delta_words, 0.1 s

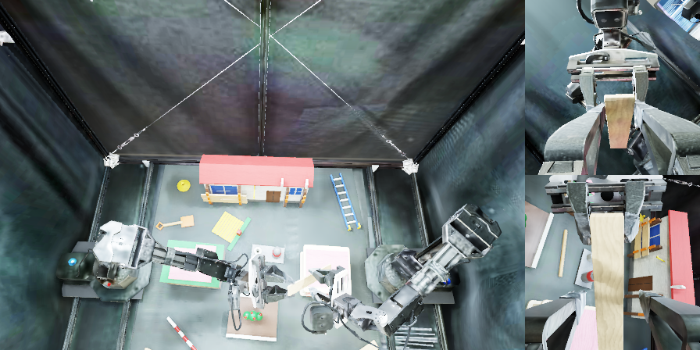R 149 948 147, -60 62 50, -7 -66 74, 48. L 93 940 128, 85 -44 -30, 9 67 -73, 27. Camera 1238, 2 90 43, 100 -2 0

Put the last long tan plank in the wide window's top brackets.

R down 8 away 3 tipaway 1 tipright 1 close 8 L close 10
